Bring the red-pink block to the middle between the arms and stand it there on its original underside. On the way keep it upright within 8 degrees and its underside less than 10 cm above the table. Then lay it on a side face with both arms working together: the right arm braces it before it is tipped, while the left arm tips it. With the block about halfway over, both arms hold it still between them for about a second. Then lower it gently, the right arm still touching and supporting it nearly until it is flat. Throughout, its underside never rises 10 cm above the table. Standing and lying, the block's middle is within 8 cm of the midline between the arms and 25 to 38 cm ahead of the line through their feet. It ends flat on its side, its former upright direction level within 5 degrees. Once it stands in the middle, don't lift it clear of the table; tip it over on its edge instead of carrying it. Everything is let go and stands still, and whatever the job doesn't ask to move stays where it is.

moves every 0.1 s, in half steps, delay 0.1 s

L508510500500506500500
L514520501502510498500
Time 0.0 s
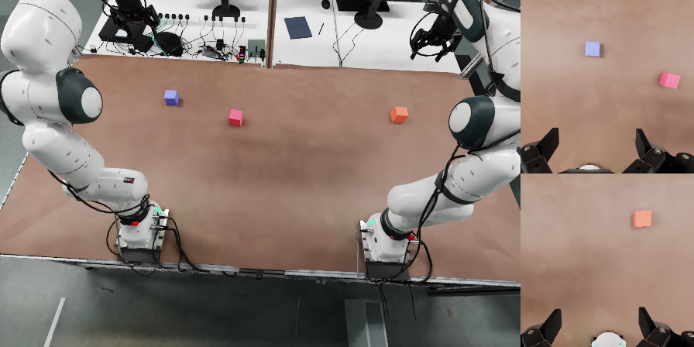C564 R657671451498599488599501489089e645620344 L397665469503600496600497500090e382619356

L532544500504524496500
L548566502506534496500
L572594496506550492500
L590612489507560490500
L599626485509568488500
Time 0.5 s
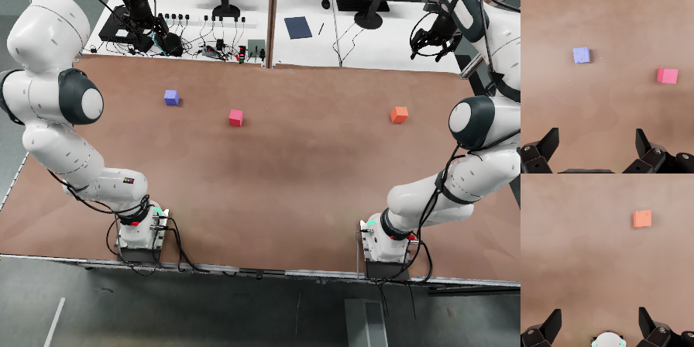C564 R657671451498599488599501489089e645620344 L404676471504600498598496482090e382619356

L601630481509570488500
L599632477511572487500
L597630479511572487500
L597628483511574487500
L599630487511574487500
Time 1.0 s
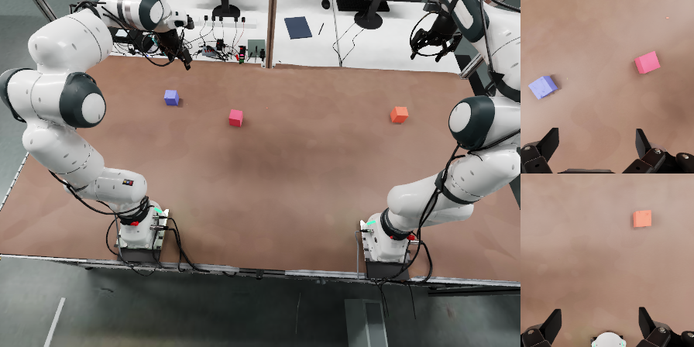C564 R657671451498599488599501489089e645620344 L424702471510599500579492440090e385619356

L602632493509574488500
L604634497509574488500
L604636501509574488500
L606634503509572488500
L606632503509572486500
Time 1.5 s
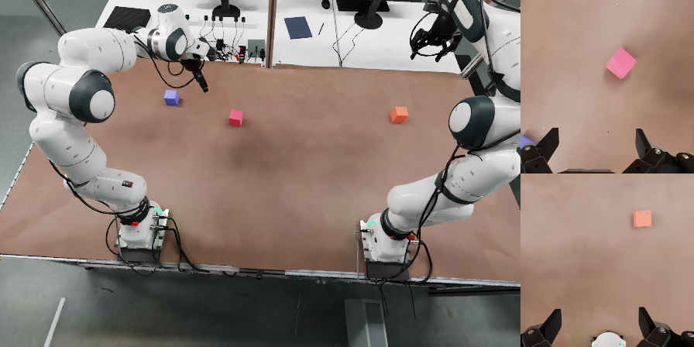C564 R657671451498599488599501489089e645620344 L443728469517599500541493409090e389622364

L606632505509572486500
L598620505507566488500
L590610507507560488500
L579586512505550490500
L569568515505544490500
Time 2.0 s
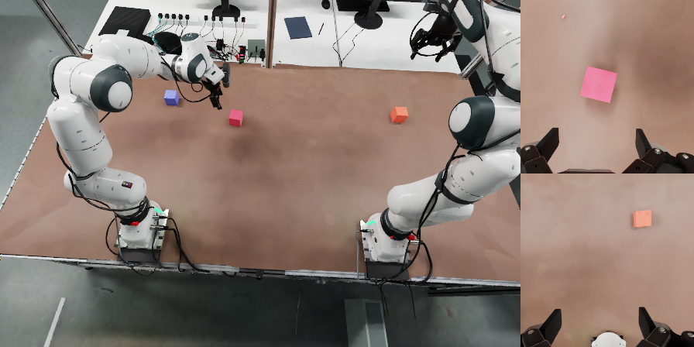C564 R657671451498599488599501489089e645620344 L460753468522597497499497400090e394629378

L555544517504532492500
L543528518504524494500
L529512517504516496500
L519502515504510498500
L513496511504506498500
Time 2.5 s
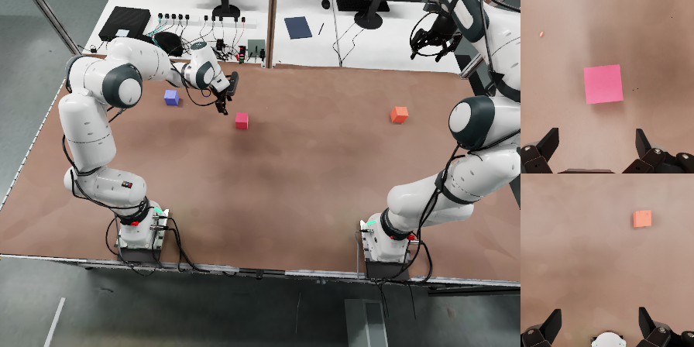C564 R657671451498599488599501489089e645620344 L467762469525597494482498402090e396635386

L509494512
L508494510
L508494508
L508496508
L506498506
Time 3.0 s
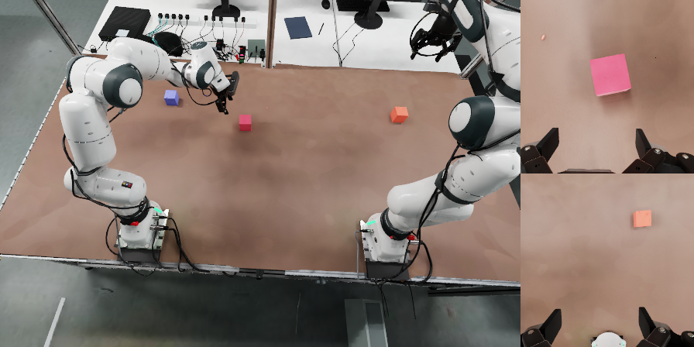C564 R657671451498599488599501489089e645620344 L468761469525597494481499402090e396636386

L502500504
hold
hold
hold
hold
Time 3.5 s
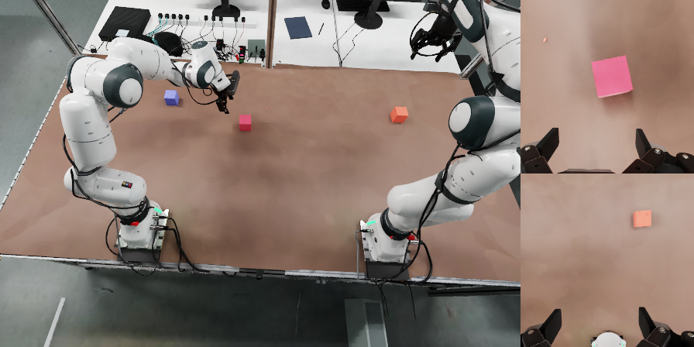C564 R657671451498599488599501489089e645620344 L469761470526596495480500402090e397636386

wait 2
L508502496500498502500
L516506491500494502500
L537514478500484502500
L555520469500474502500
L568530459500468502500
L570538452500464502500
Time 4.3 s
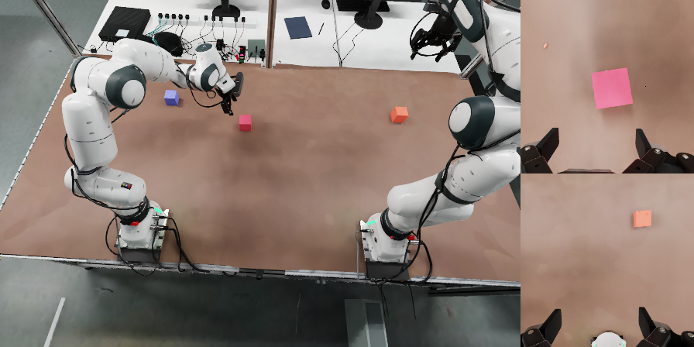C564 R657671451498599488599501489089e645620344 L475762468526596496486500401090e399637387

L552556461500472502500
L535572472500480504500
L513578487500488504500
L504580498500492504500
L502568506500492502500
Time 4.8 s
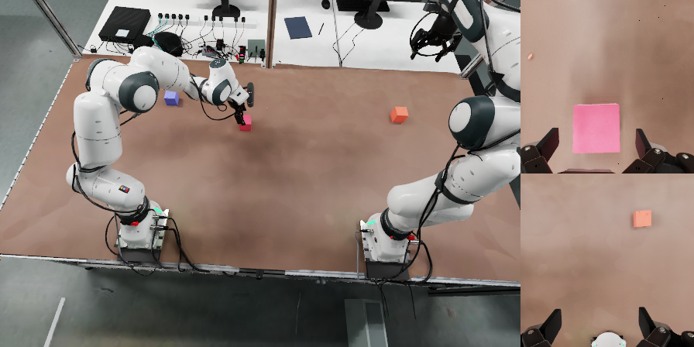C564 R657671451498599488599501489089e645620344 L487773461527596499498499400090e406641388

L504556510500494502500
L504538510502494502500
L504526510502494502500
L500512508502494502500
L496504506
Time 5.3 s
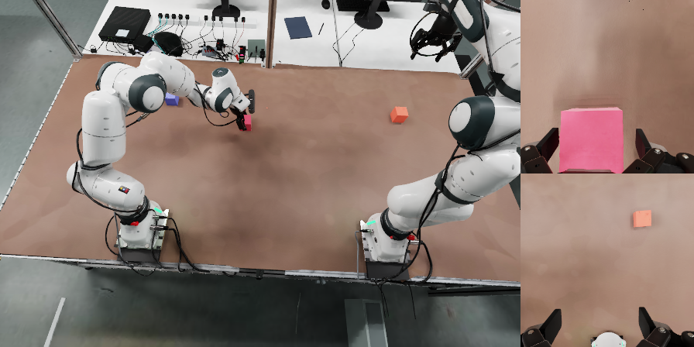C564 R657671451498599488599501489089e645620344 L488783461527596499499499400090e409647393

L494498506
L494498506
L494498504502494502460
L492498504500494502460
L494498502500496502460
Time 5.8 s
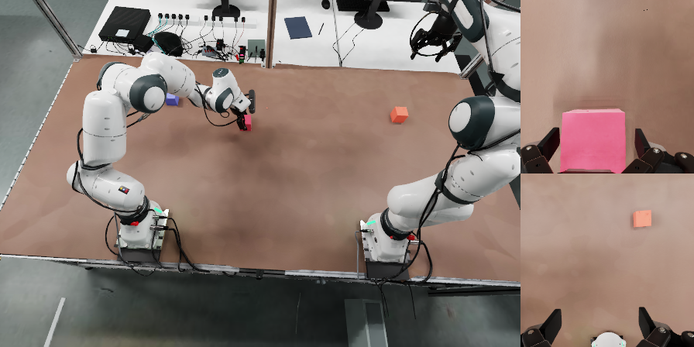C564 R657671451498599488599501489089e645620344 L488783462527596499500499400080e409647393

L494498500500498502460
L496498498500500502460
L496498496500500502460
L496498498500500502460
L498498498
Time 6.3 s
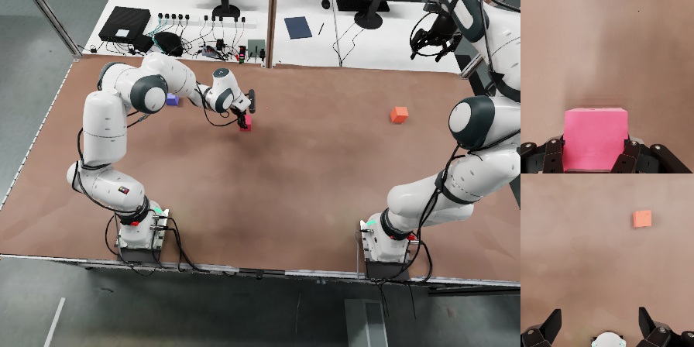C564 R657671451498599488599501489089e645620344 L488783462526597500501500400057e410648393

L498496498
L498496498
L498496498
R488510495500500502500 L498492494
R475520489500500506500 L500488492
R443548477503500512491 L501478484
R412568466505500520491 L503468476
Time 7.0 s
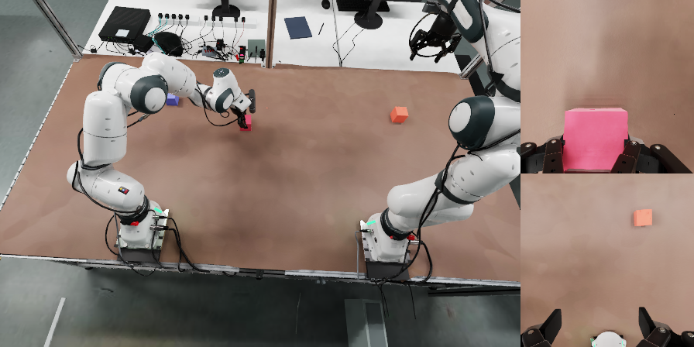C564 R655673450497599487599502489089e644620343 L488783462526597500501500400057e410647392

R379590448507502526483 L506458462
R362602431509502528491 L507450450
R354610419509504530483 L509446433
R351612413509506530490 L510446423
R353614411510506532482 L512452413
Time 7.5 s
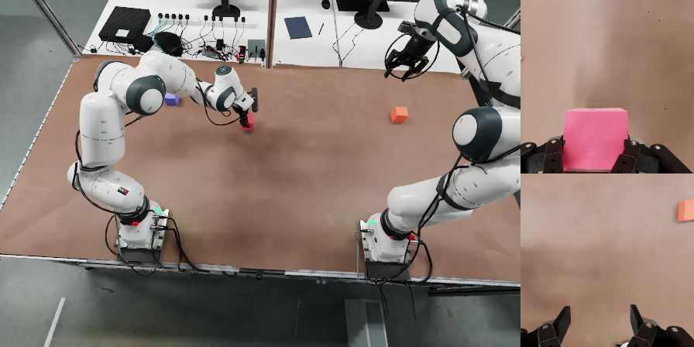C564 R633691445481598489598518492069e642618334 L492776458526597501501501400057e410643388

R356614415510506532490 L513460407498504500490
R360612417510506532483 L515474401
R362610421512504531491 L517484399498504498490
R364608423512502531483 L519492397498504498490
R364606425511502529490 L521496399500504498490
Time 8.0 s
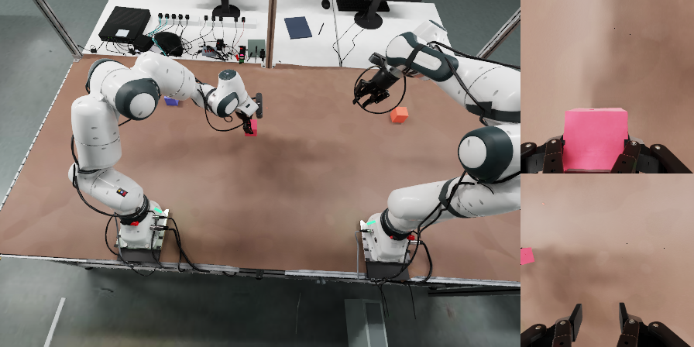C564 R605714433461592493592538491047e641617324 L496770443525597499499500400057e410636380

R366606427511502529483 L523498401
R366606429511502529491 L523500403502504498490
R368606433511502529483 L521502409
R371610438509500530490 L518502413
R371614442509500528483 L516504423
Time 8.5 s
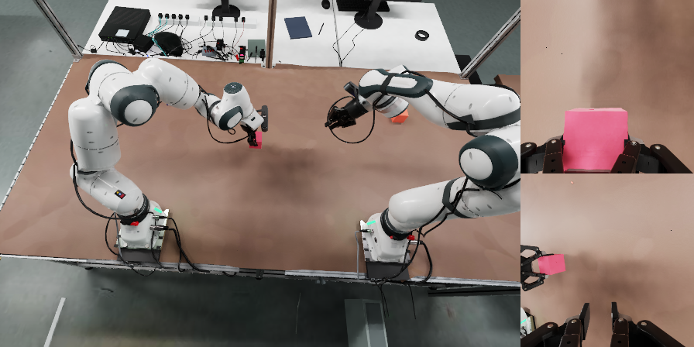C564 R577734420443582498582557493025e638617324 L502771426525597498497499400057e412633374

R369620449507500528491 L514506427
R367624453507500526483 L511506435
R366626457507500526490 L509506441
R368622471505500520488 L507506450
R369616487505500516495 L506504456
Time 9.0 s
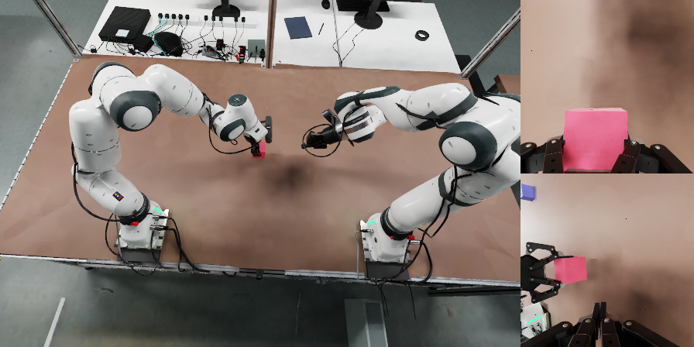C564 R552756407427569502569573496004e630620340 L506773414525597498496499400057e414633371

R380604502503500510500 L504502464
R388596512 L502502470
R405580517 L499500478
R419566516 L497500482
R439546515 L495498488
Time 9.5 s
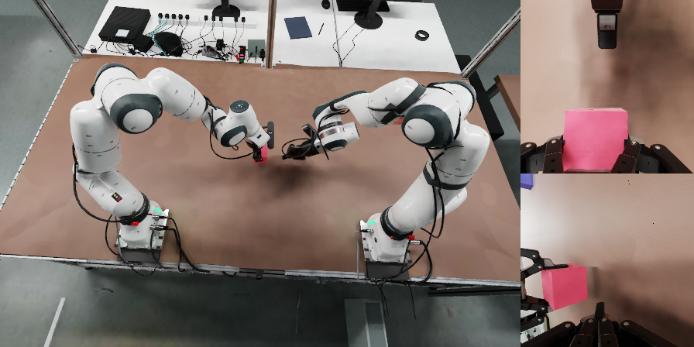C564 R532774405423564501564577497000e617631359 L508774408525597498496499400057e416633369

R455532512 L494498492
R473516511 L494498494
R482506509 L492498496
R490500508 L492496496
R492498506 L492496496
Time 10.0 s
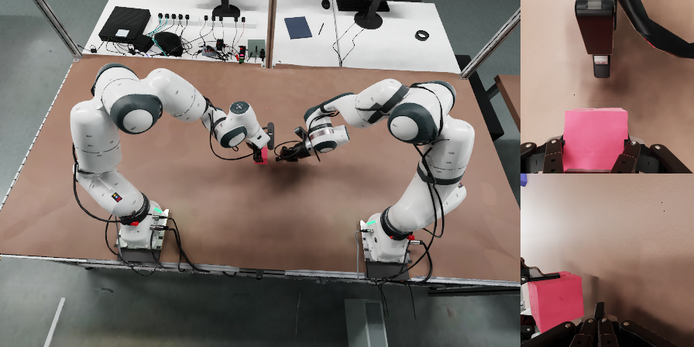C564 R526779406423564501564577497000e612636365 L508775407525597498496499400057e416633369

R494498504 L494496496
R494498504 L496496498
R494498502
R496498500
hold
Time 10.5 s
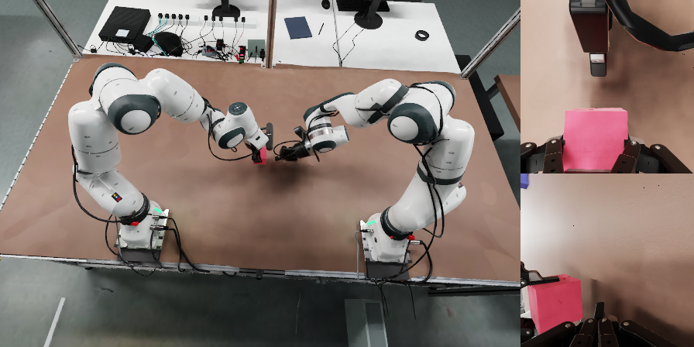C564 R525779406423564503564577497000e612636365 L507774407525597499496500400057e415632368

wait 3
L502508500
L502514500
L502526500
L504540500
L504548502
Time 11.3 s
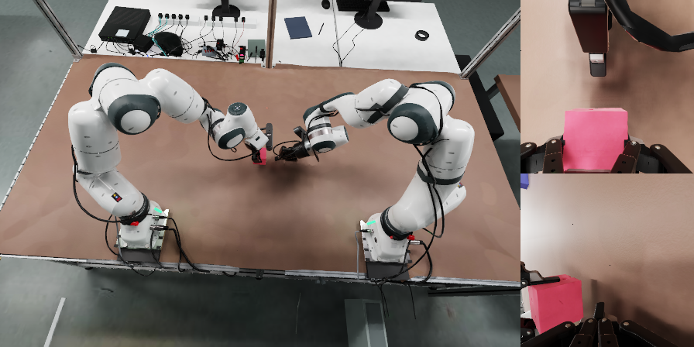C564 R525779406424564503564576497000e612636365 L507774407525597499496500400057e415632369

L506554504
L508552504
L510546503
L512536505
L512528505
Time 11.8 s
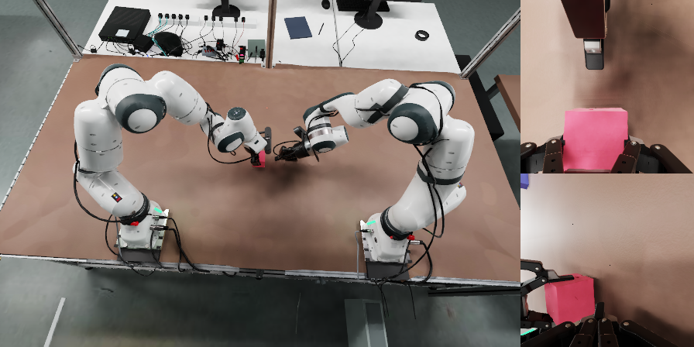C564 R525779406424564503564576497000e612636365 L506781406525597499496500400057e417635371

L514520507
L514518507
L514516509500500498533
L514516509498500498533
L514516507498502500533
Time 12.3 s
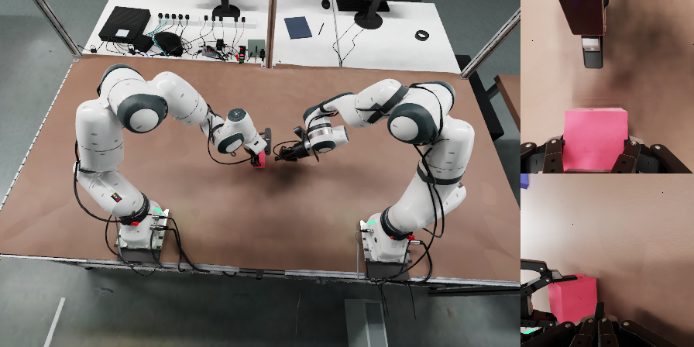C564 R525779406424564503564576497000e612636365 L506782406525597499496500400061e418636372

L512516507498502500525
L512516507498502500513
L512512507
L508508506
L504502504
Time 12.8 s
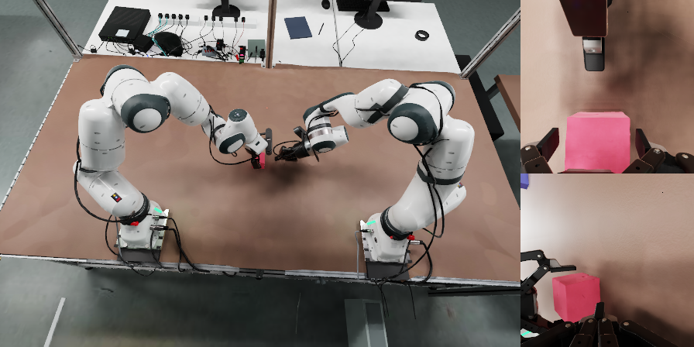C564 R525779406424564503564576497000e612636365 L507784406526597498497499400090e419637373

hold
L496496500
L494496500
L494496498
L494496498
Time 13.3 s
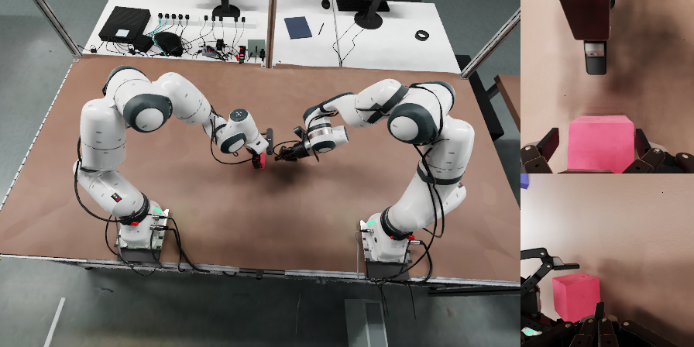C564 R525779406424564503564576497000e612636365 L508784407526597498495499400090e420638374

L494496498
L496496498
L496494500
L496494500
L496494500
L496494500
L498496498
L498498498
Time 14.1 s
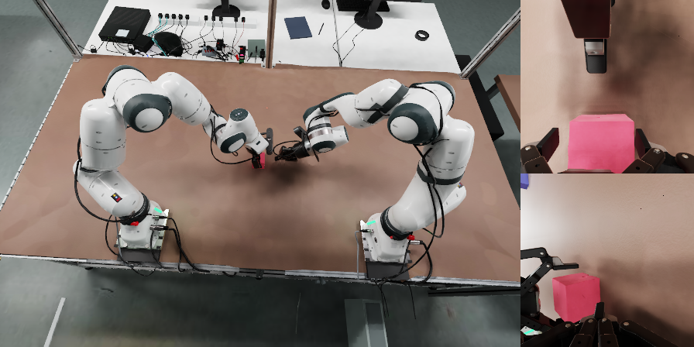C564 R525779406424564503564576497000e612636365 L508784407525597498495499400090e420638374

L498498496
L498500496
L498500496
L498500496
L498500496
L498500496
L498500496
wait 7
R498500500 L492500500
R494500500 L482498499
R486500499 L462494500
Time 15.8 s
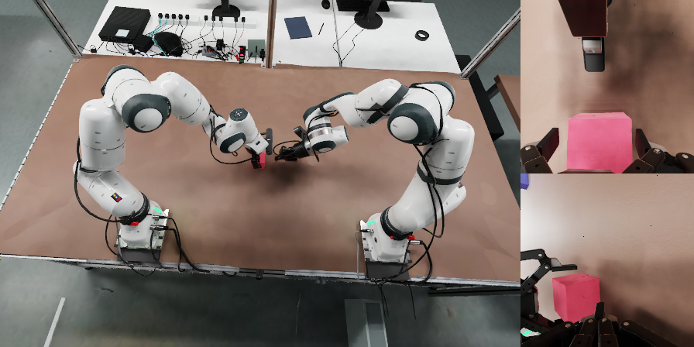C564 R525779406424564503564576497000e612636365 L507784407525597498495499400090e419637373

R478500499 L446488501
R466500498 L434484501
R454500496 L428482502
R448502495 L436482499
R446506495 L444484499
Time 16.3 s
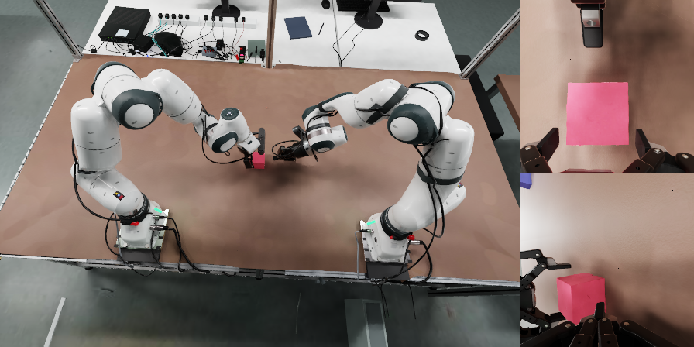C564 R522778406423564503563577498000e611636364 L497783406524597498495499400090e414634373

R450510497 L462486498
R454512498 L476490499
R460514500 L490492501
R464514502 L500494502
R470514502 L510492503500496496460
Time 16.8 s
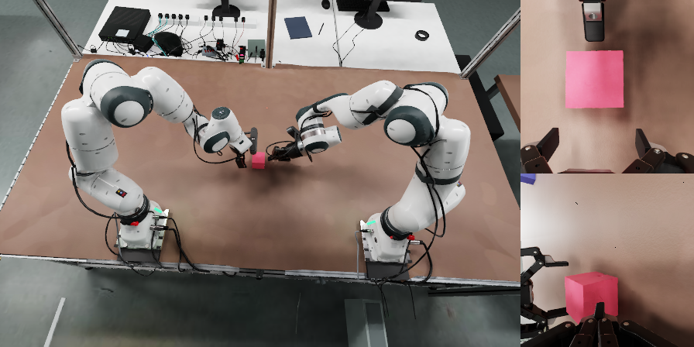C564 R516777405423563503563577499000e609638364 L490781406524597498494499400090e409631372

R474512501 L516490503500496496460
R478512501 L524486503500496496460
R480510501 L532486502500496496460
R480510501 L538484502500496496473
R478510501 L544486504500496496483
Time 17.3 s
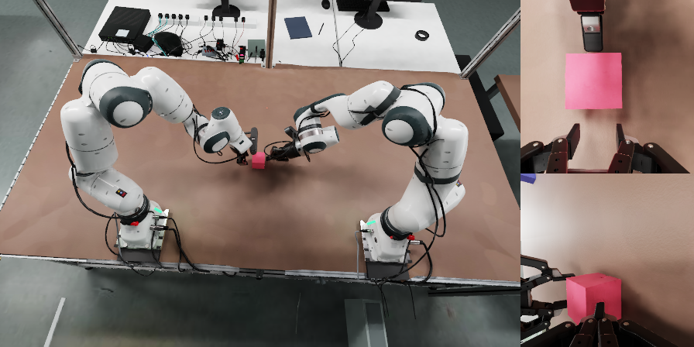C564 R514777405423563503563577499000e608638365 L490780405524597498494500400039e409630371

R480512501 L540488504500494496500
R482514499 L534490506498494498500
R482516499 L526494509498494498500
R484516499 L521496511498494498500
R486516501 L522494509498494498500
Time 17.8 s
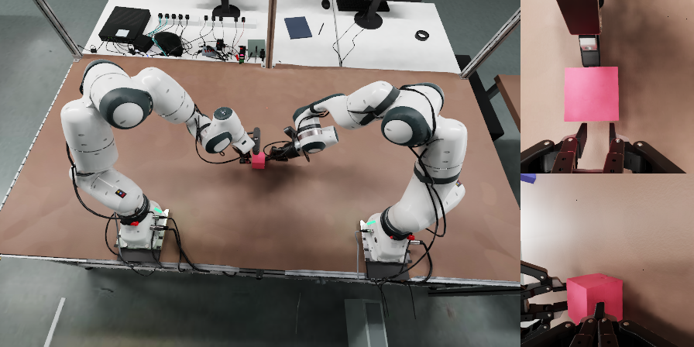C564 R513778405423563503563577499000e607639365 L493779405525597499493501400030e410630370

R490516501 L524490509498494498500
R496516500 L530486506
R500516502 L532484504
R506518502 L536482502
R514520501 L540482502
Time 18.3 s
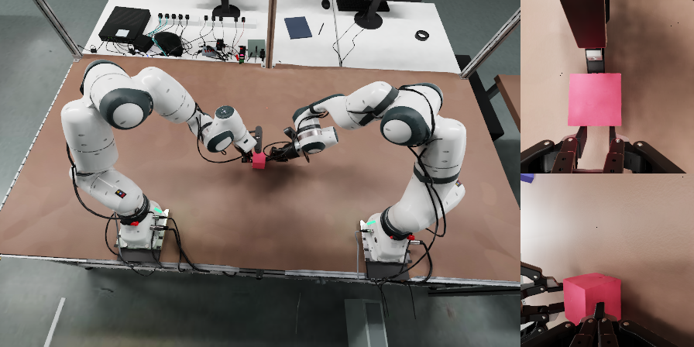C564 R514779405423564503564577498000e607639365 L496777405526597499494501400030e410630370

R522522501 L542482504
R524520501 L546484504
R518516501 L536490504
R514514499 L534494504
R512514497 L530498504
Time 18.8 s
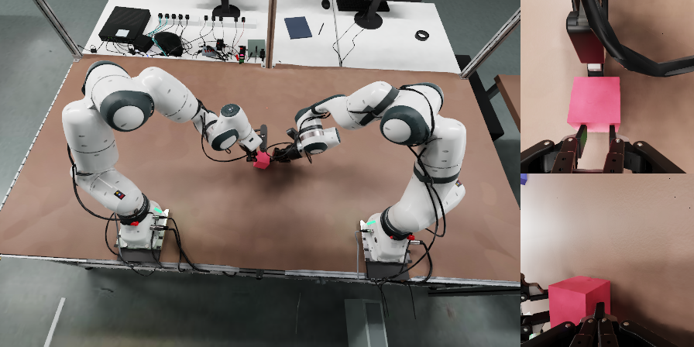C564 R517781405424565503565576497000e608639366 L502774405526596499494500400030e411630369

R512514497 L530500504
R512514497 L532502506
R510516499 L532506506
R508514500 L528508507
R506514498 L526510507
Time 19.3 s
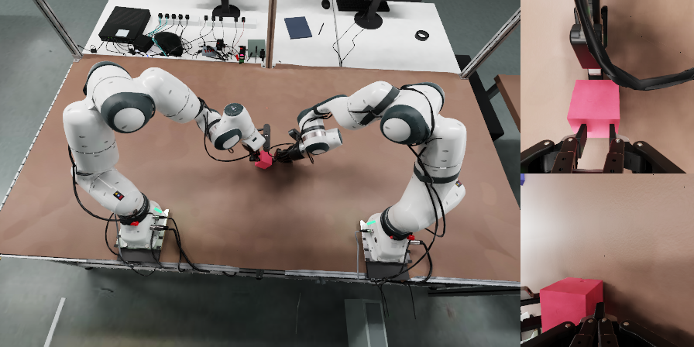C564 R520783405424565503565576497000e608640366 L505773404526596499495500400030e412630368

R504512498 L524514509
R502510498 L522514509
R500508498 L520516509
R498508498 L518516509
R500508500 L516518509
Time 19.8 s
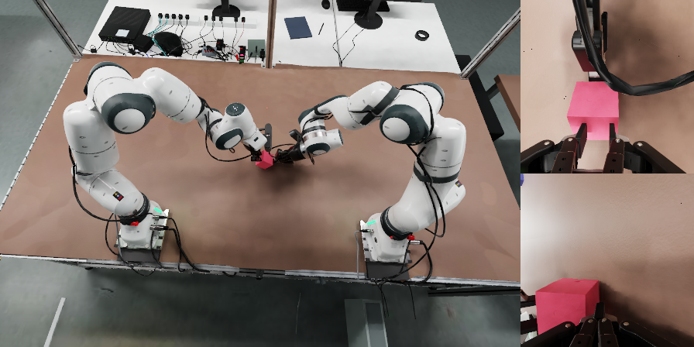C564 R521784405424565503565576497000e608640367 L506772404526596499495500400030e413630368

R500506500 L516518509
L516516509
L512512505
L506510504
R496496502 L500510502
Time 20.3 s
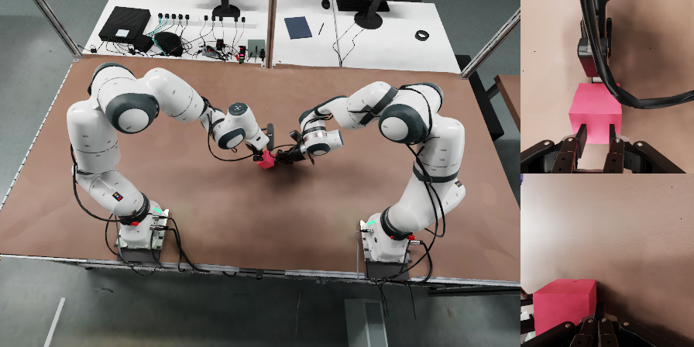C564 R521785405424565503564576497000e608641368 L508773405526596499496500400030e414632369

R494496500 L498510502
R494496500 L498510502
R494496500 L498510502
R494496500 L498510502
R494496500 L498510502
R496496500 L498510502
R496496500 L498510502
R496496500 L498510502
R496496500 L498510502
R496496500 L498510502
R496496500 L498510502
R496496500 L498510500
R496496500 L498510500
R496496500 L498510500
R496496500 L498510500
R498506500 L506510500
R502514500 L514510499
R502514500 L514510499
R504520500 L520510499
R506522500 L526510499
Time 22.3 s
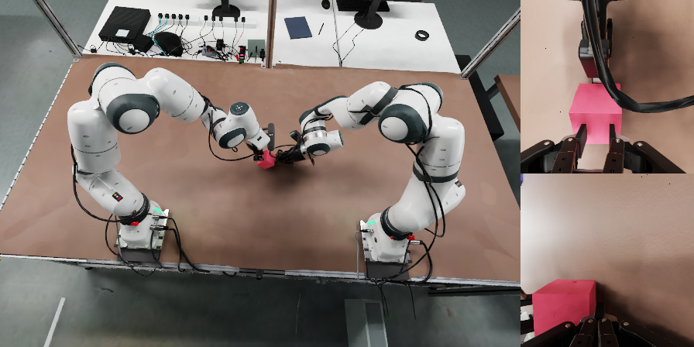C564 R521785405424564503564576497000e608641368 L509773405525597499496500400030e415632369

R506524500 L528510499
R508524500 L528510499
R508524500 L528510499
R508522500 L528512499
R508522500 L526512499
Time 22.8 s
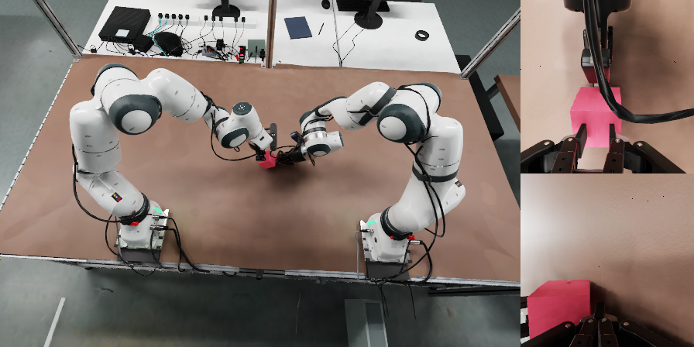C564 R523787405424565503565576497000e608641369 L511773405525597499496500400030e416633369

R506518500 L522512499
R506516502 L520512499
R506516502 L520512499
R506516502 L520512499
R506516502 L520512499
R506516502 L520512499
R506516502 L520512499
R506516502 L520512499
R510518501 L522514499
R516518501 L522514499
R518518501 L520508499
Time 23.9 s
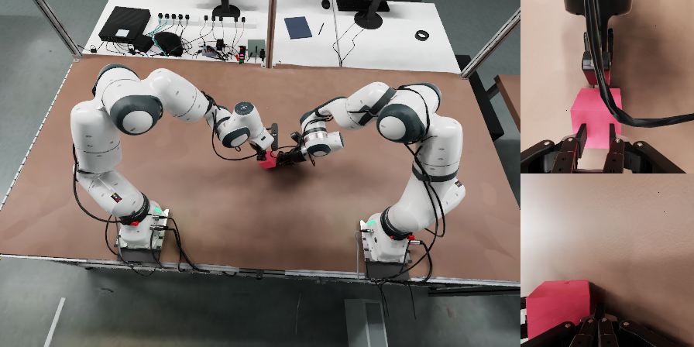C564 R523787405424565503565576497000e608642369 L512772405524597499496500400030e416633369

R520518499 L518504499
R522516499 L514498499
R524514499 L510492499
R526510499 L508478498
R528508499 L504466498
R530504498 L492446498500500498509
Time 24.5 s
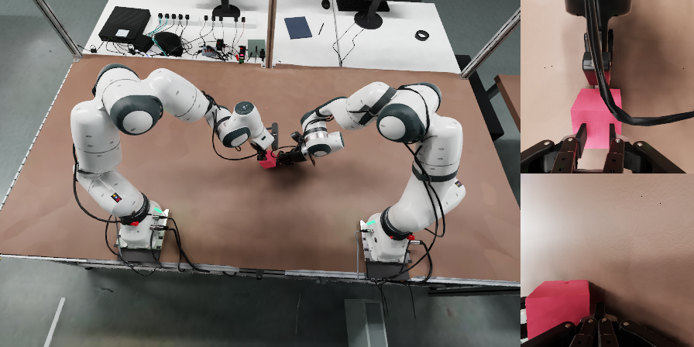C564 R523787405423564503564577498000e608642369 L513772406525597499496500400030e416633368

R532502496 L478428495498500498509
R536500494 L454414494498500498530
R540500492 L434408493498500498522
R542500492 L419414492500502498536
R544502490 L411424486502502498524
